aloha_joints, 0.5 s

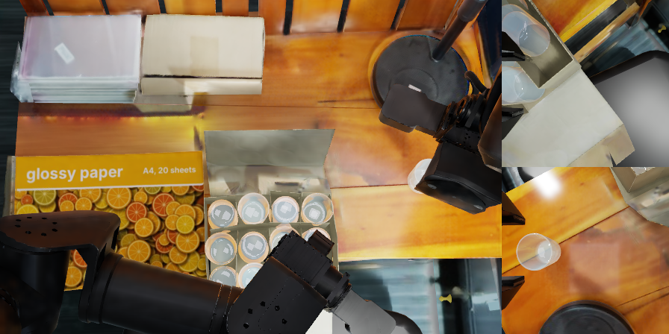R joints -71 -46 103 -104 -52 66 17, 386 -230 114, 0 0 -100, 94 -34 0, 50. L joints -32 18 -101 -110 -54 66 -83, 208 -23 69, 1 -1 -100, -83 56 -1, 50. Camera 156 39 990, 23 2 -97, 9 -100 0
[-0.561, 0.314, -1.764, -1.924, -0.943, 1.152, -1.442, 0.47, -1.235, -0.809, 1.798, -1.810, -0.906, 1.152, 0.301, 0.48]

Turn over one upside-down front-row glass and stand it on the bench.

[-0.564, 0.313, -1.763, -1.924, -0.944, 1.153, -1.448, 0.24, -1.235, -0.809, 1.798, -1.810, -0.906, 1.152, 0.301, 0.47]
